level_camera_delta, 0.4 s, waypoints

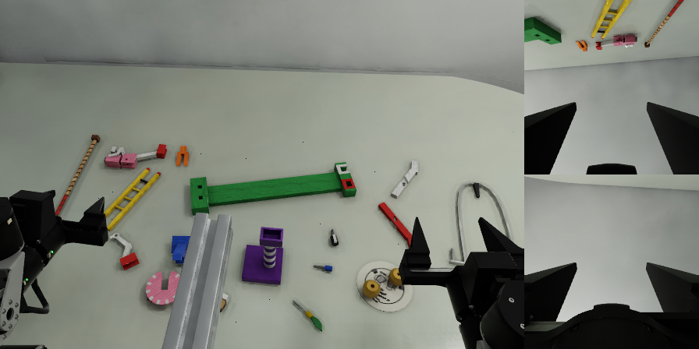R 269 492 342, 4 4 100, -100 5 4, 88. L -302 529 419, 8 33 94, -99 -7 11, 81. Camera 708, 0 75 67, 100 0 0

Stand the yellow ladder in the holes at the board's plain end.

L501542538454507511493
